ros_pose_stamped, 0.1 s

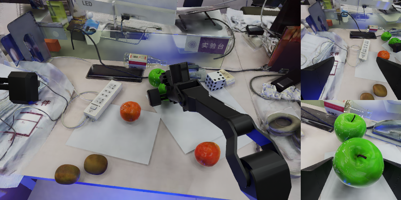R 605 -53 38, 70 29 -65, 40 -92 2, 85. L 358 302 289, 78 -1 -63, -1 -100 1, 86. Camera 67 -37 600, 65 6 -75, 10 -100 0
right_pose: {position: {x: 0.6048, y: -0.0530, z: 0.0384}, orientation: {x: -0.889, y: -0.187, z: -0.412, w: 0.076}}
right_gripper: {position: 0.0852}
left_pose: {position: {x: 0.3583, y: 0.3024, z: 0.2888}, orientation: {x: 0.903, y: -0.001, z: 0.430, w: 0.004}}
left_gripper: {position: 0.0860}

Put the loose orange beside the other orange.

right_pose: {position: {x: 0.6043, y: -0.0533, z: 0.0403}, orientation: {x: -0.887, y: -0.187, z: -0.416, w: 0.077}}
right_gripper: {position: 0.0860}
left_pose: {position: {x: 0.3584, y: 0.3022, z: 0.2891}, orientation: {x: 0.902, y: -0.001, z: 0.431, w: 0.004}}
